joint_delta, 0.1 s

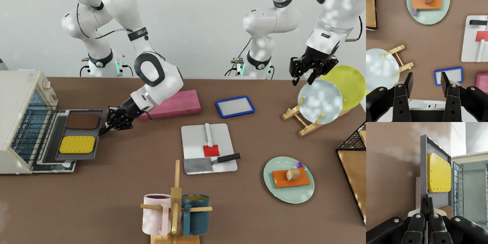R joints 46 14 -11 -124 -61 104 61, 517 -288 108, 38 -80 -47, 0 -51 86, 4. L joints -1 -18 -6 -115 -2 99 -7, 472 385 318, 0 0 -100, 8 -100 0, 50. Camera 1059 -28 894, -59 3 -81, 2 100 3

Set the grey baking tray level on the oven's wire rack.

R485430487430475528497497 L500500500500500500500501
